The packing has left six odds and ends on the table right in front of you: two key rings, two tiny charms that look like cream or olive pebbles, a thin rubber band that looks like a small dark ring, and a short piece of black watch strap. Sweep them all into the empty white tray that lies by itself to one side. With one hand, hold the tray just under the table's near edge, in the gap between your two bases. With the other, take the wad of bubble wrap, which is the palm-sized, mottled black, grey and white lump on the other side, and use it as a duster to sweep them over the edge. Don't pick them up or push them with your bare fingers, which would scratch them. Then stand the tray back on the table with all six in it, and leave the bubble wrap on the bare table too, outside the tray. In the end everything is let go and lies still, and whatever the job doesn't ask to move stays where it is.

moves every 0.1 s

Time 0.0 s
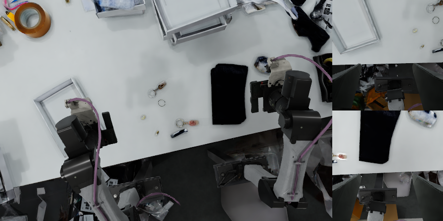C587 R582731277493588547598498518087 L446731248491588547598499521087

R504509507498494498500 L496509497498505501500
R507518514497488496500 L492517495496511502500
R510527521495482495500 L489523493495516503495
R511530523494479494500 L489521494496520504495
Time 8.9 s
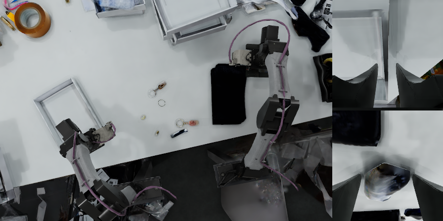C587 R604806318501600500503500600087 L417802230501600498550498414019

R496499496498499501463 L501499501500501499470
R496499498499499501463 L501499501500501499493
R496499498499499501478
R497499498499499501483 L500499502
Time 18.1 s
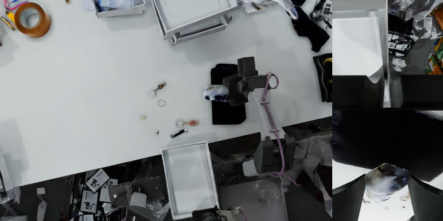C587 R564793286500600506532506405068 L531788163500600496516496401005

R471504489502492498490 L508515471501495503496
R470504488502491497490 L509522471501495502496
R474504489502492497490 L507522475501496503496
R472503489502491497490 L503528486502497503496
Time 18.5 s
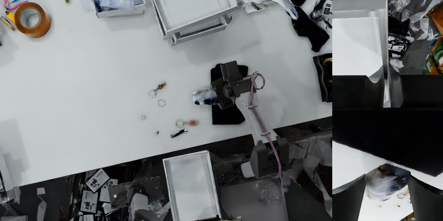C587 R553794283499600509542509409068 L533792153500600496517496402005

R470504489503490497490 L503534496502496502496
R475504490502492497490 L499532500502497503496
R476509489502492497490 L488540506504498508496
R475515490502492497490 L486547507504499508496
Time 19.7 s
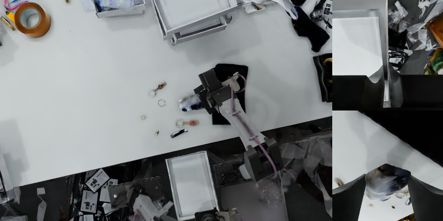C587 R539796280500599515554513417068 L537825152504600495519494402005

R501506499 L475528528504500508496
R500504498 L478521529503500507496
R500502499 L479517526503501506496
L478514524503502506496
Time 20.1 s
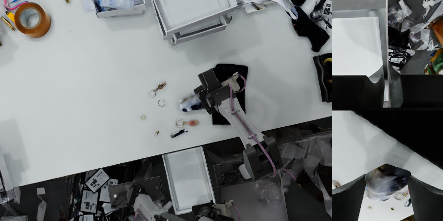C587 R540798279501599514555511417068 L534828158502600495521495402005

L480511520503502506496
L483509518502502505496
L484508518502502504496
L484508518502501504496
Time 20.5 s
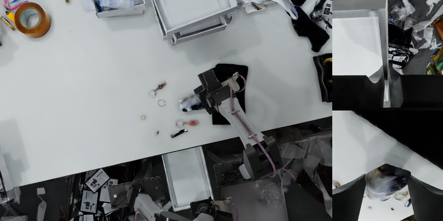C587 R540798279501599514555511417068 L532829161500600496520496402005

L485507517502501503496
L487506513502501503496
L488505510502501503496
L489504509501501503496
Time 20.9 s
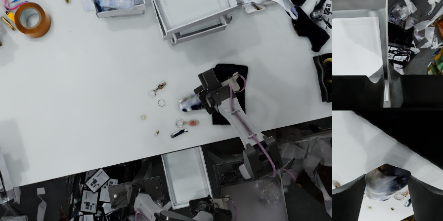C587 R540798279501599514555511417068 L531830163500600496520496402005

L489504509501501503496
L489504508501501503496
L489504507501501503496
L491503506
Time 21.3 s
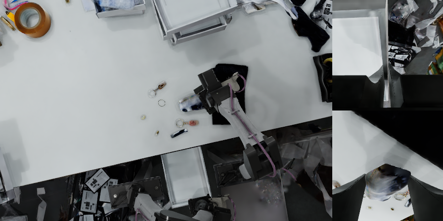C587 R540798279501599514555511417068 L530830164498600496520497402005

L494502504
L497501502
L498501501
hold
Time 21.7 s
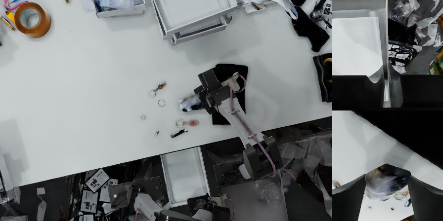C587 R540798279501599514555511417068 L529831165497600497519497402005

hold
R501506495
R502513492499500501490
R504518484499501501490
R505516480499502501490
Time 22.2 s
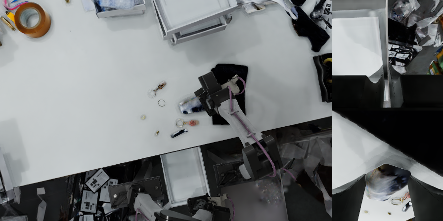C587 R541803276502599513555510417068 L529831165497600497519497402005

R504510473499506501490
R502500469501510502490
R500501461500511501490
R499503460500512501490
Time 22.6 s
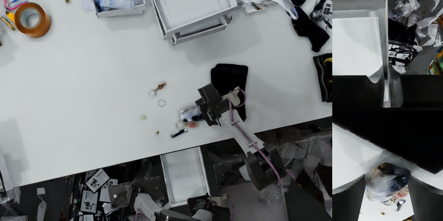C587 R541804266502599513549510413068 L529831165497600497519497402005

R497501461501511500490
R496502461500510500490
R495501461500506500490
R494500461500503500490
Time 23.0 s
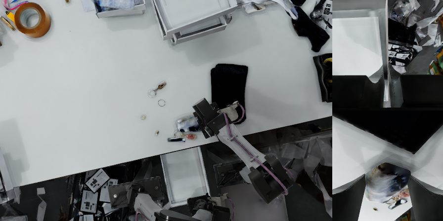C587 R538804254502599514545512411068 L529831165497600497519497402005

R493498461500497500490
R492500462500493500490
R492501466500488500490
R492503468500484500490
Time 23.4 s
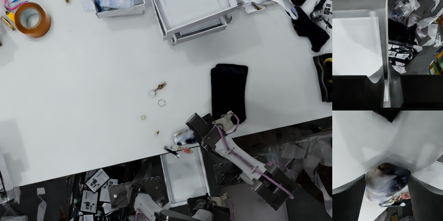C587 R534804242500599514554511417068 L529831165497600497519497402005

R495504469500482500490
R498506469500481499490
R503508465499486499490
R507509463499492499490
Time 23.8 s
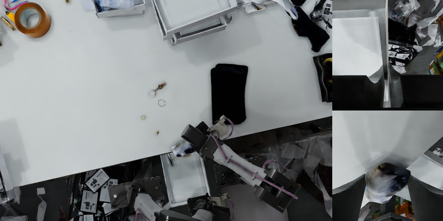C587 R532805233498599514568512428068 L529831165497600497519497402005

R508496474499497499490
R506484487
R499472499
R487463508503502504490
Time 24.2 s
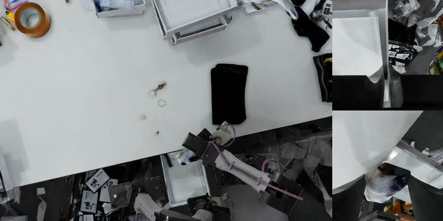C587 R536803227504599510570505429068 L529831165497600497519497402005

R477461513504501507490
R476464513504501506490
R478467512503501505490
R479469512503501504490
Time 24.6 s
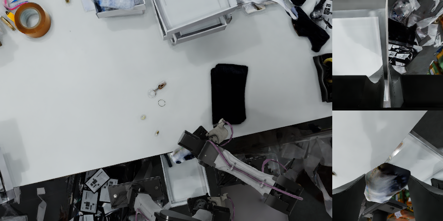C587 R530793230500599512570509429068 L529831165497600497519497402005

R485479509502501503490
R490488507502501503490
R495495504
R496497504
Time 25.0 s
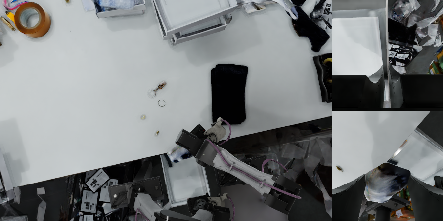C587 R528791231499599513570510429068 L529831165497600497519497402005

R500500500500500500490
R500500500
hold
R499498501
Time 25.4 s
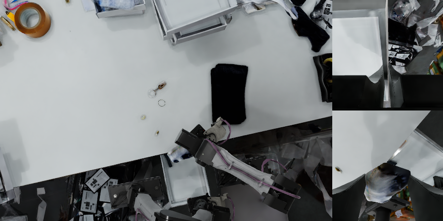C587 R528791231500599512570508429068 L529831165497600497519497402005

R499498501
R498497501
R499498501
R498497501
R498498501
R499498501
R499498501
R499498501
R499498501
R499498501
R499498501
R499498501
R499498501
R499498501
R499498501
R499498501
R499498500
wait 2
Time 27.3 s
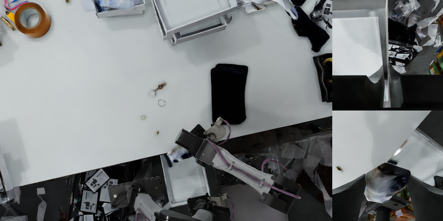C587 R527791231500599512570509429068 L529831165497600497519497402005

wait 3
R497501515501502500490 L499500500
R494501530502503501490 L498500500
R494504535502503499490 L498500500
R494508537501502497490 L498500499
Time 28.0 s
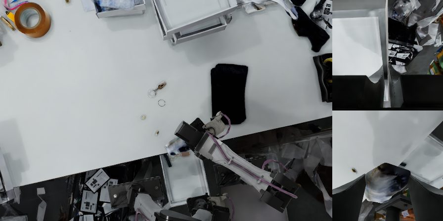C587 R525789239497599515566513426068 L528831165497600497519498402005

R495510539501502497490 L498499499
R495509540501502497490
R496509540501502497490 L499499499500500498496
R495510541501502497490 L500498498
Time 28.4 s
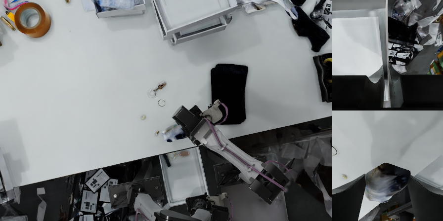C587 R522790252498599516562514423068 L527832165496600497519498402005

R496510537501502497490 L500497499
R496511538501502497490 L501496498
R496511540501503497490 L502495497
R497511534501502497490 L503495497
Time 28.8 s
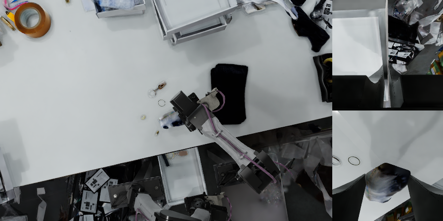C587 R519790264498598519559516421068 L525832166495600498519499402005

R498512534501503497490 L503494496
R497512537501503497490 L504494496500499497496
R498512530500502497490 L504494496500499497496
R499513530500502496490 L504494495500500496496
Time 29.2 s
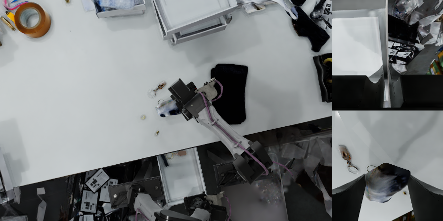C587 R516791275499598521556518419068 L525832166495600498520499402005

R498513532500502497490 L503494495500500496496
R498513537500503496490 L502493495499500496496
R501516536499504496490 L503492495499500496496
R500516534499504496490 L504492495499500496496
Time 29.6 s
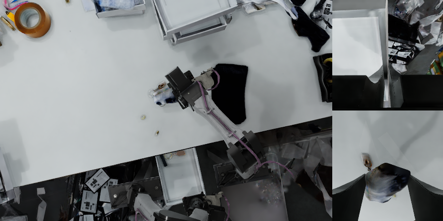C587 R513790288498597524552522418068 L523832166495600498520499402005

R501516533499503496490 L506493494499501496496
R501516531499503496490 L506494495499501496496
R501517530499503496490 L506494495499501496496
R502517528498503495490 L506494495499500497496
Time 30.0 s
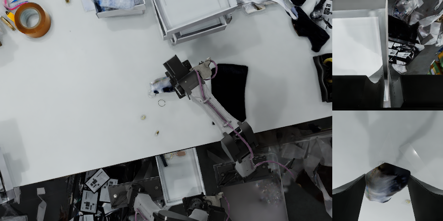C587 R510791298499596526549523416068 L524832165496600498520499402005

R502518527498503495490 L505494496
R502518526498503496490 L503497497
R503519524499503496490 L502498498
R504519523498503496490 L501499499
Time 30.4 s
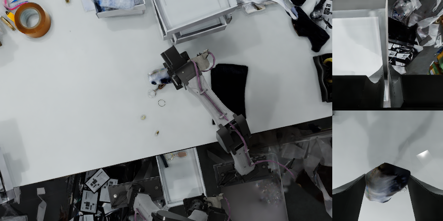C587 R508791307500596528547524415068 L525831164498600498520498402005

R504519520498503496490
R505520514498503496490
R506520511497502496490
R506520510497502496490
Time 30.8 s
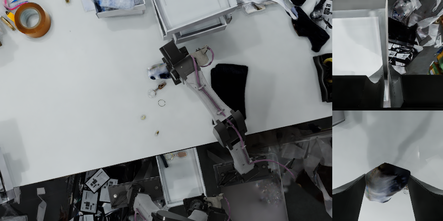C587 R507791312501596529546525415068 L525831164498600498520498402005

R505520512497502497490 L502499500
R507520508497502496490 L502499500
R507521507497502496490 L502499499
R506521507497502496490 L502499499
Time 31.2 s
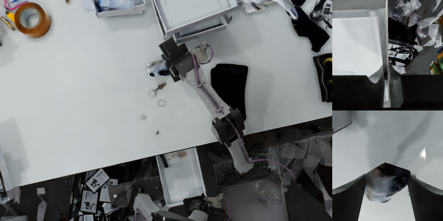C587 R507791314501596530545526415068 L525831164498600498520498402005

R506521509497502496490 L502500500
R507522509496503496490 L502500499
R508521506496503496490
R508521504497502497490
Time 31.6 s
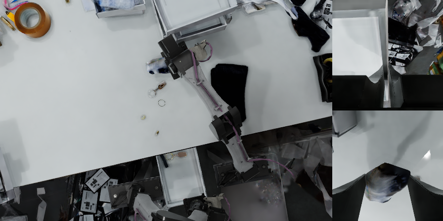C587 R506791317501596529545526414068 L525831164498600498520498402005

R508520501497502497490
R508521499496502496490
R508521499496502496490
R508521500496502496490
R507519500497502497490
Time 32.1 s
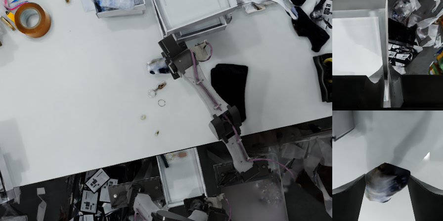C587 R507794317503596528545524414068 L525831164499600498520498402005

R505513500498501498490
R504506498
R502504498
R501504497
